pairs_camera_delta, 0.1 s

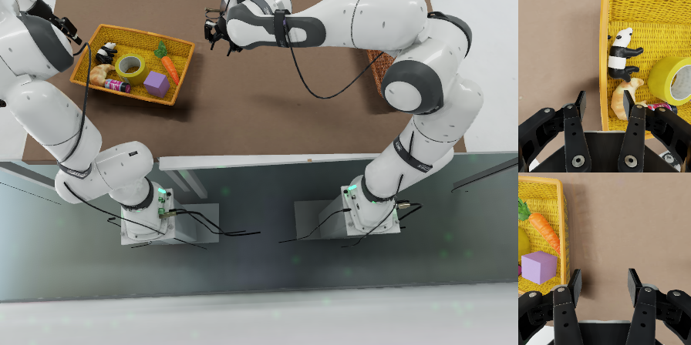R -126 -406 995, -35 23 91, 92 26 29, 53. L -668 -470 1086, 29 34 89, 93 11 -35, 52. Camera 1025, 1 -29 -96

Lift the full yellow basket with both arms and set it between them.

R: position x=-44 y=+3 z=+12 rotation rx=+0.7 ry=-1.3 rz=+1.4 grip=-1 | L: grip=-1
